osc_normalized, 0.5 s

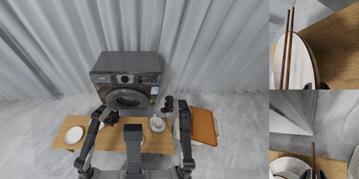R 438 -305 415, 17 14 -98, 10 -99 -13, 3. L 352 308 363, 13 69 -71, -12 -70 -70, 7. Camera -90 -29 1393, 66 2 -75, 0 -100 -3

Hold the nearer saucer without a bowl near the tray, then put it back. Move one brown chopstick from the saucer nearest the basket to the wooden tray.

[-0.049, -0.058, 0.017, -0.011, 0.005, -0.284, 1.00, -0.042, -0.100, 0.075, 0.006, 0.010, -0.080, 1.00]
